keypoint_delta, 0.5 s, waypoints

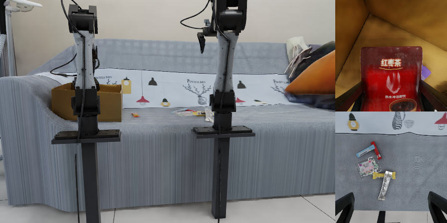R 202 -80 1101, -5 89 46, 99 -2 16, 98. L -409 138 1171, -29 89 35, 80 3 60, 66. Camera 226, 0 18 98, 100 0 0

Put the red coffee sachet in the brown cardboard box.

R500500500 L500500500519501514481499486
